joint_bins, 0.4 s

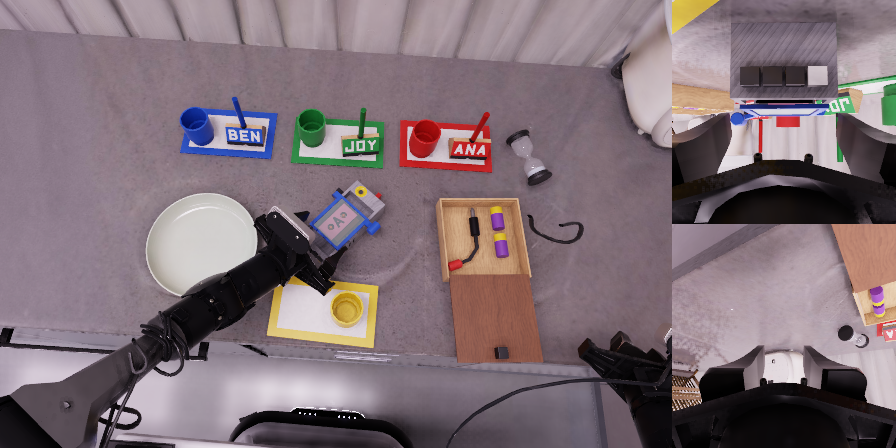R joints -34 49 -44 7 45 -9, 218 -422 174, 63 -34 -70, 47 88 0, 37. L joints -33 103 -56 39 -13 -34, 390 8 73, 64 -57 -51, 67 75 1, 85. Camera 152 -26 762, 35 1 -94, 5 -100 1

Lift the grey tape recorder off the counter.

130 129 127 124 129 132 114 127 129 128 121 128 135 254
